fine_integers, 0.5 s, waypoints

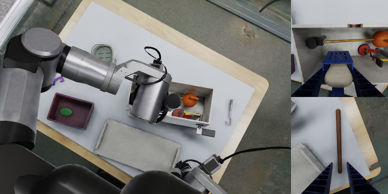R 172 -112 52, 19 -9 -98, -41 -91 0, 34. L 307 116 139, 13 5 -99, 34 -94 0, 62. Camera 149 44 1125, 17 10 -98, 50 -86 0
17162,-11167,5188,30121,-6421,3136,3392,30711,11601,13947,-30636,-5427,-2050,6174

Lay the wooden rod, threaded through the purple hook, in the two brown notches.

17521,-11358,2800,30141,-6373,3144,3385,30234,11411,12553,-30665,-5284,-2220,2034
